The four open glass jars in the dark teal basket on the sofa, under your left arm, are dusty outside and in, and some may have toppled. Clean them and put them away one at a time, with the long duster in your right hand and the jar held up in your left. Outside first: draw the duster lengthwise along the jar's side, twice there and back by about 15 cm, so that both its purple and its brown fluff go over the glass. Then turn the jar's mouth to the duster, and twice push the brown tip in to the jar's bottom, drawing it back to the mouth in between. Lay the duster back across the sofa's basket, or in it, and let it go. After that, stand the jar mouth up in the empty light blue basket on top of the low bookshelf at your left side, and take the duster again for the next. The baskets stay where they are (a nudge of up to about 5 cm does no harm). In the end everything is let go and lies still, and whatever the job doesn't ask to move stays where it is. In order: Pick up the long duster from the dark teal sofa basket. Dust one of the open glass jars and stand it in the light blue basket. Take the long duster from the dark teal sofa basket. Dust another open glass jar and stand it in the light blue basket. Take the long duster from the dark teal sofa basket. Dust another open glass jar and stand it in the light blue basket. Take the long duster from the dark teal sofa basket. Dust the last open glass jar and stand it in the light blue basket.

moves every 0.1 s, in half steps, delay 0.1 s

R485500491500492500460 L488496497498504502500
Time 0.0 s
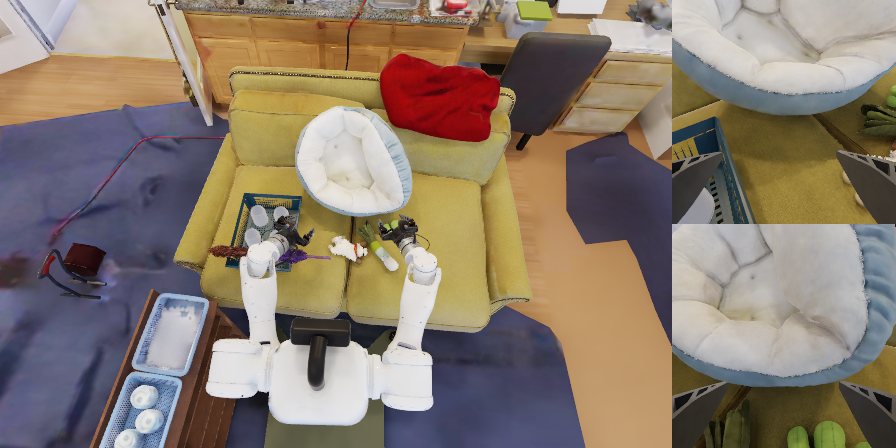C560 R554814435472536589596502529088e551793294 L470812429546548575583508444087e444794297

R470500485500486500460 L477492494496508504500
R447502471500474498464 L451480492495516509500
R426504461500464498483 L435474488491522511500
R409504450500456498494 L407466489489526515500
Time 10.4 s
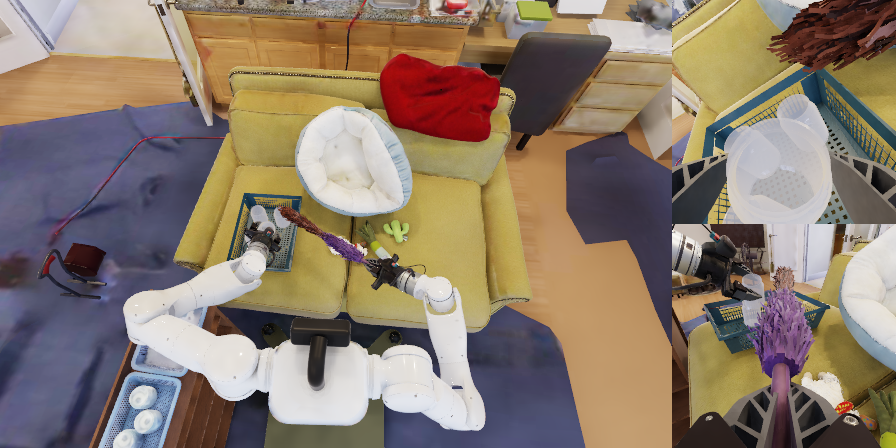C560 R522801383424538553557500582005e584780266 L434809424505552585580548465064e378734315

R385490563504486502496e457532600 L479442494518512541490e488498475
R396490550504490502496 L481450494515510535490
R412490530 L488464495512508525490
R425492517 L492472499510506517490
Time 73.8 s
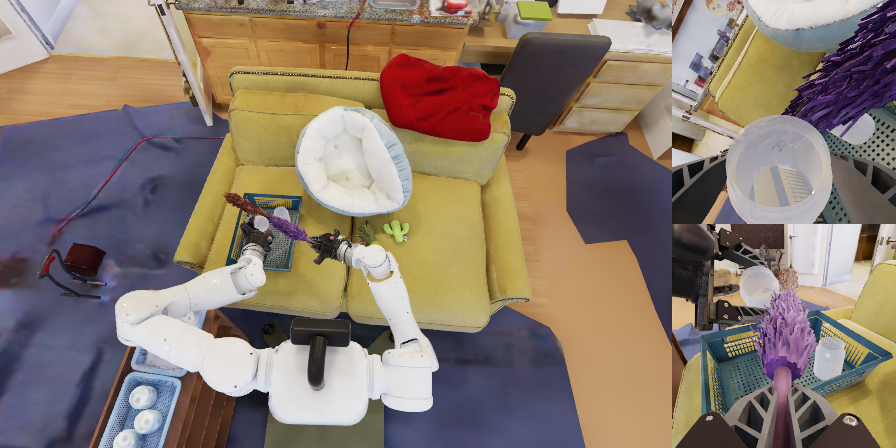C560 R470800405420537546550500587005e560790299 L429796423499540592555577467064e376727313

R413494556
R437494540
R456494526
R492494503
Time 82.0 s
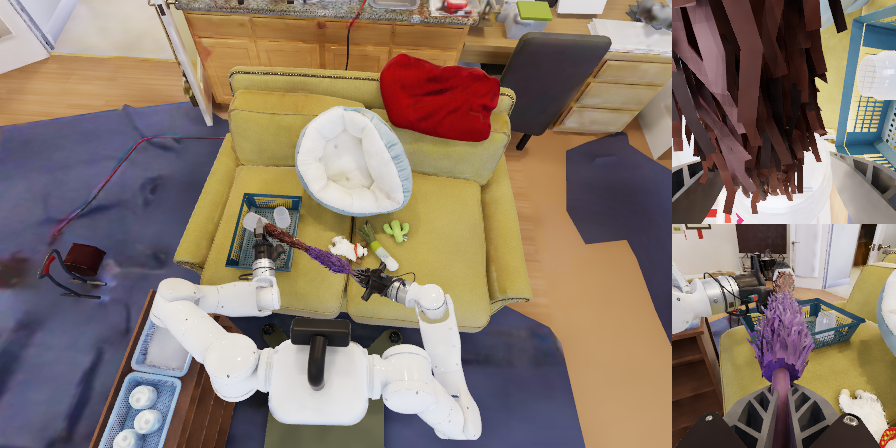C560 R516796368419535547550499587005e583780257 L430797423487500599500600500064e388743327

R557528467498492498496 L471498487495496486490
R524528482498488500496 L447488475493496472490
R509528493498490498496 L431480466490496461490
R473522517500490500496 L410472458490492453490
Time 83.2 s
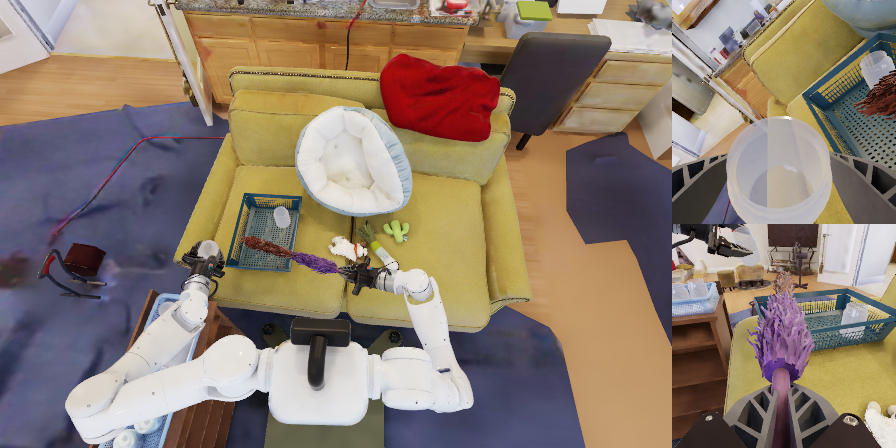C560 R499810378412537531533500594005e579785277 L387790391499538593577560477064e374716260

R385538565502488500496 L405514384480506478490
R408550545502492500496 L409516384478506478490
R432562526 L409514384480506478490
R465556511 L413514385480506478490
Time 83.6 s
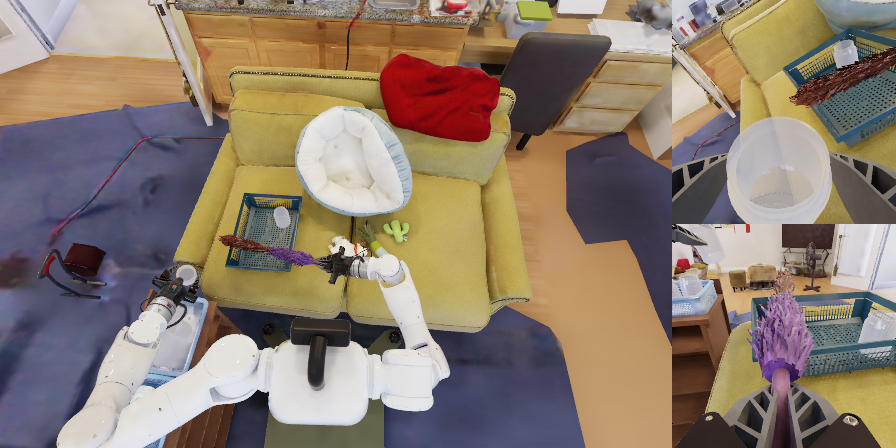C560 R478819389410536526527499596005e568789293 L371793368514550585584539463064e382707246

R486540501 L411518382478506478490
R498518502 L413516383480508478490
R500508500 L411518384480508478490
R502504500 L422518397480506480490e473520535
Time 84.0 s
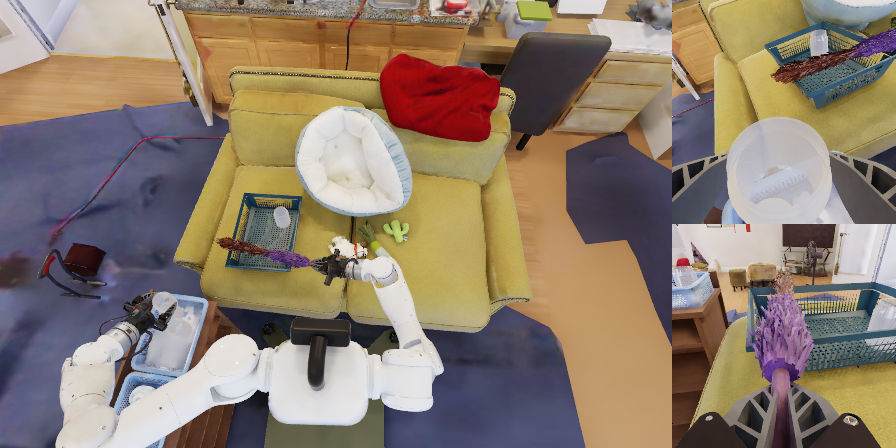C560 R475825390410536525527499596005e564790295 L356796344530558576586517453064e383705246

R502504500 L429514410482504482490e471528539
R502504500 L450510434487504487490
L462508455491502493490
L482502480
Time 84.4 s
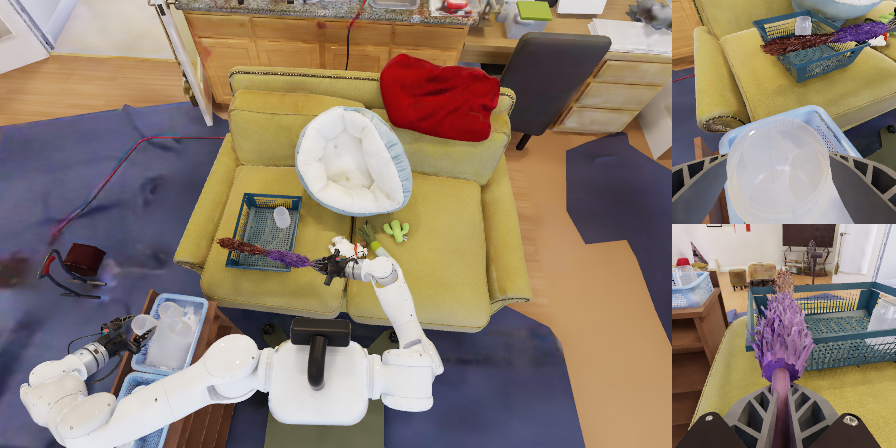C560 R475825390410536525527499596005e564790295 L345798328540562568586501448064e378710252

L491500495
hold
hold
R500502500500500500533 L500516500502504500490
R500500500500500500533 L500534500502508500490
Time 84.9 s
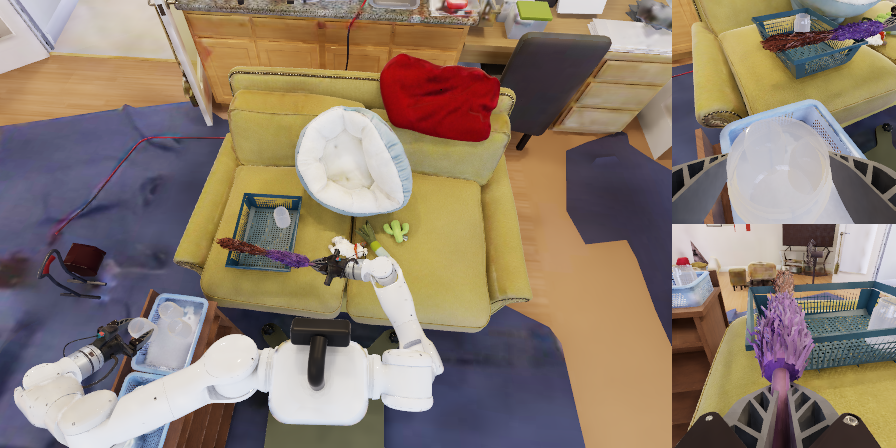C560 R475826390410536525527499596010e564790295 L343799326541562567585500448064e377712254

R498498500500500500523 L502564500
R498496500500500500505 L500584500
R512486497 L500592498
R524476494 L498592500
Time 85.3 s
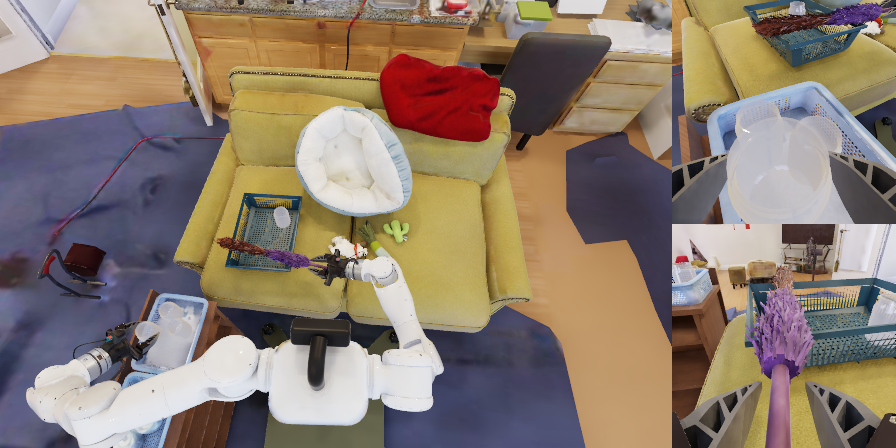C560 R476826390411537525527499596037e565790295 L344812326543562566583500445064e374720259

R545460488 L500572502
R560450480 L500554502
R553456485 L498530502
R537468489 L498516502
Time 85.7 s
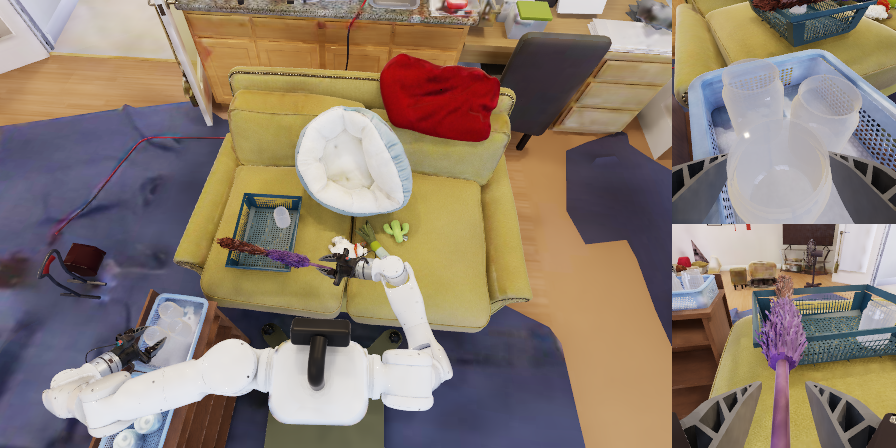C560 R485819387411537525527499596037e571788292 L344826326543562566584500445064e372729265

R515482493 L498506504e504520496
R506492497 L500506502e503518492
R498496498 L498500504
R498496498
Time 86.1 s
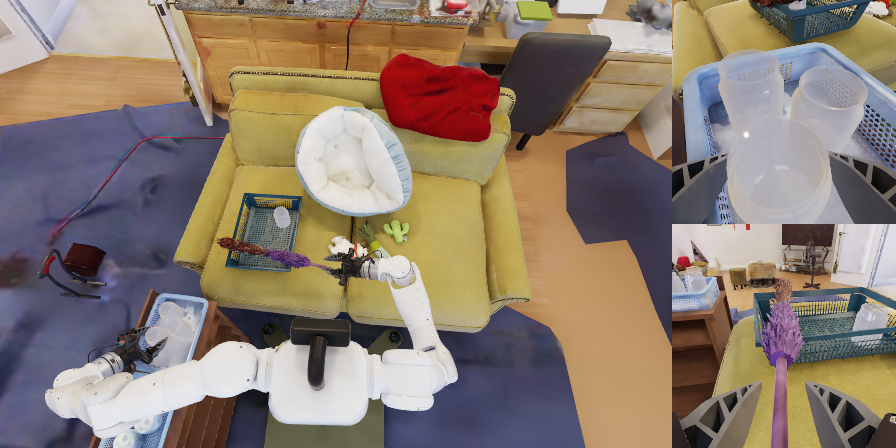C560 R489816386411537525527499596037e573787290 L344827326543562566583500445064e372732265

R498496498
R498496498
R498496498
R500496498
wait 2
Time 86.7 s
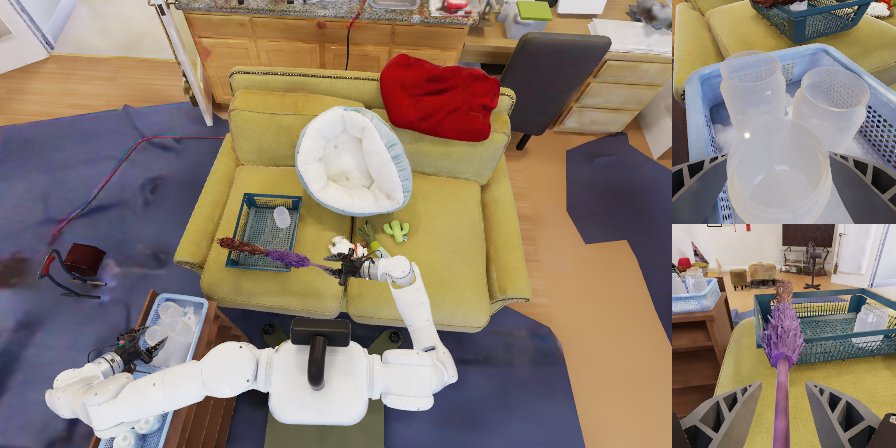C560 R488816386410537525527499596037e573787290 L344827326543562566584500445064e372732265

hold
hold
R484508503 L500500500500502500514
R469516509 L500500500500502500512
R443530513500502500500 L498486502500500500511
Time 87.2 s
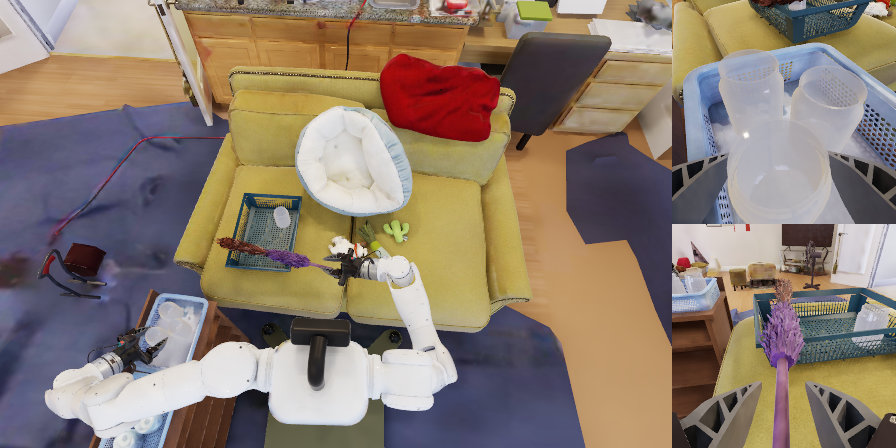C560 R487817386411537525527499596037e572788291 L344827326544562566583500445070e372732264

R429540519500504498500 L500474502
R443540511 L502452500
R463532509 L502434498
R485520507 L500426496
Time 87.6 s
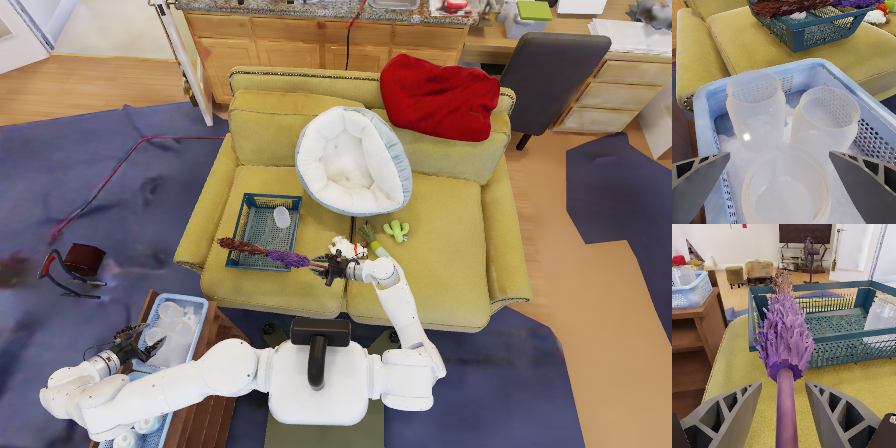C560 R476824389411537527529499596037e566790293 L344820327544561566583500445075e373727262

R492504503 L500426496e513458465
R498498504 L502444498
R498498504 L500460502
L502482502
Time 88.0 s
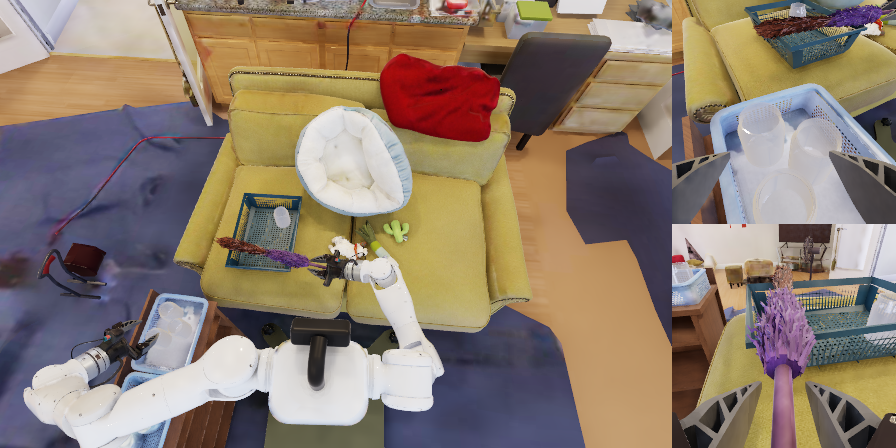C560 R475826389411538527529500596037e564790294 L343808326543562566584500445075e375719257

L502494500
hold
hold
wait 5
R500500500500500500463 L511500513500500500511
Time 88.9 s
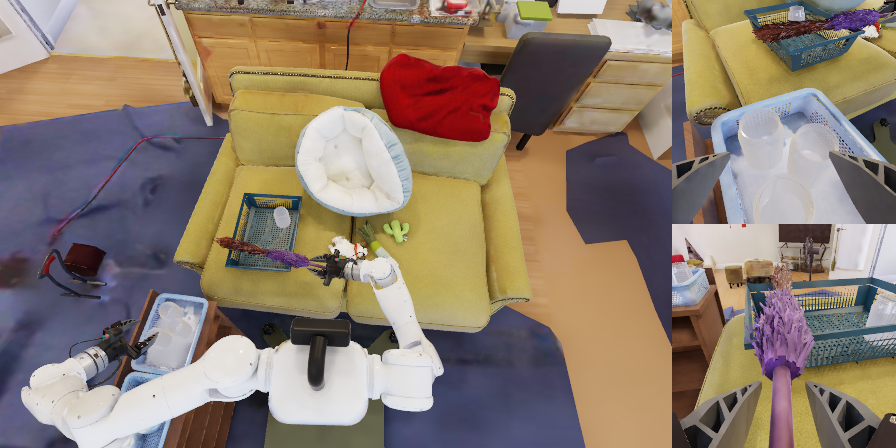C560 R475826390411538527529499596037e564790294 L344806326543562566583500445075e375717256

R500500500500500500463 L520498526500500500511
R500500500500500500478 L545494556500502500507
R500500500500500500492 L563492577
R500500500500500500494 L581488597
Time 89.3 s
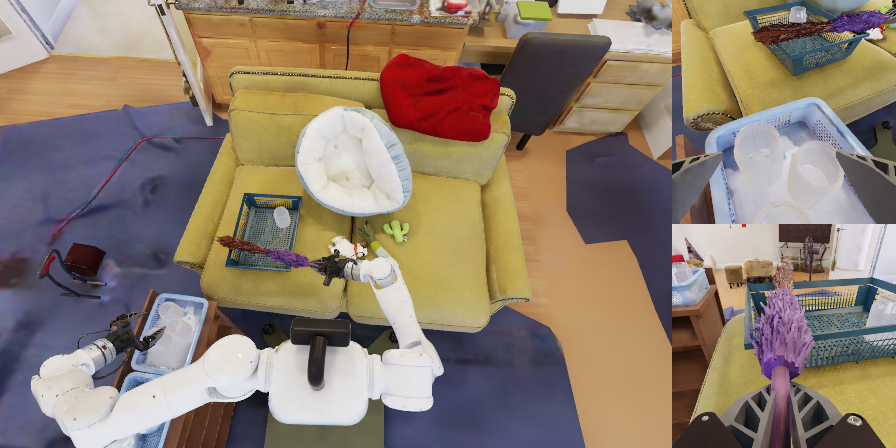C560 R475826390411538527529499596007e564790294 L349806334543562565584500445086e376715256

R500500500500500500494 L588488604
R506484497500500500495 L594488608
R510468497 L594488608
R531438491 L594488610502506498500
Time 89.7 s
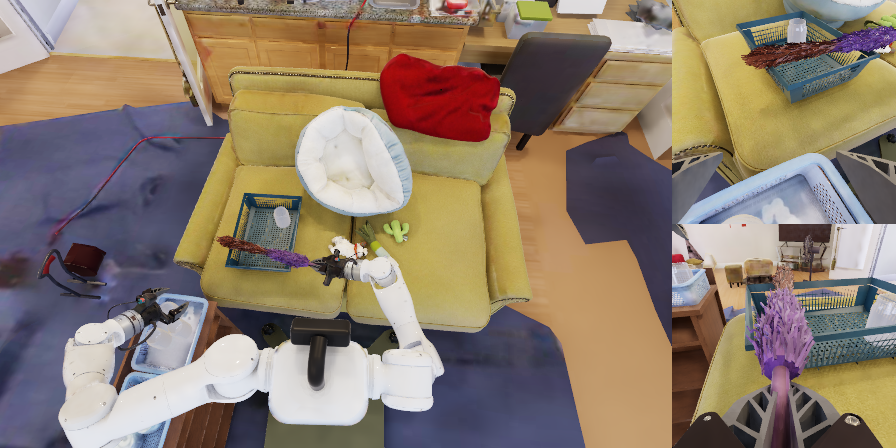C560 R475824389411538527529499596006e565790294 L366804355543563565584500445086e376711257

R547418484500504502495 L595488612502506498500
R584428476502512500495 L595492612
R611450462502516500495 L597494612
R629474456500520500495 L597498612
